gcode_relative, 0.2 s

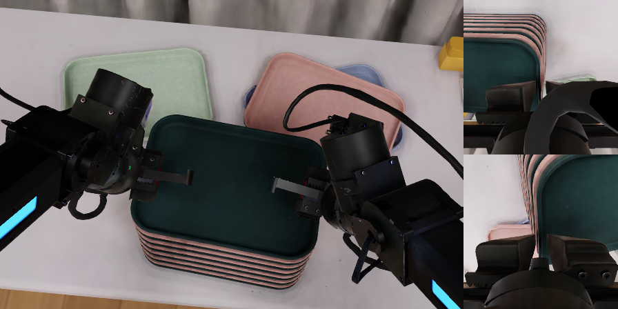R 307 -132 166, 47 13 -87, 18 96 24, 13. L 327 102 162, 31 -16 -94, 18 98 -10, 14. Camera 0 1 898, 44 -2 -90, 1 -100 3

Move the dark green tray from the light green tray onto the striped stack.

T1 G91 G1 X-0.6 Y-0.7 Z4.9 A-0.3 B0.2 C0.0 S40.3
T2 G91 G1 X-0.7 Y1.1 Z5.2 A0.0 B0.1 C0.1 S40.3
